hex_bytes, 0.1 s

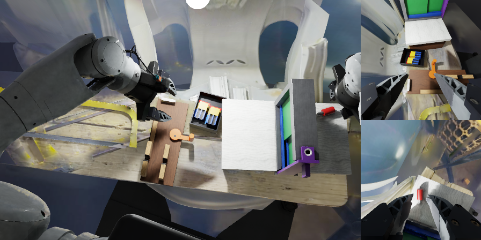R 395 861 299, 12 99 4, 31 0 -95, 35. L -26 866 302, 56 82 -11, -19 0 -98, 60. Camera 992, 0 96 29, 100 0 0

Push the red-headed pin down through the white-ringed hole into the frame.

7E47FD88A8037FE7DE8CF8008008008008008003E8
